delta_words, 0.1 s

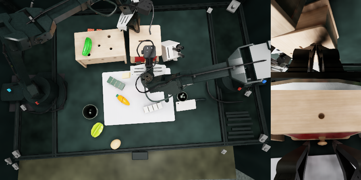R 49 680 227, -5 74 67, 100 3 4, 45. L 9 625 365, 45 84 -31, 37 14 92, 0. Camera 734, 0 99 14, 100 0 0

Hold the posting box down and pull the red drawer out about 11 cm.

R right 3 down 8 away 2 tipaway 1 tipright 2 close 1 L left 2 down 6 near 3 tipleft 1
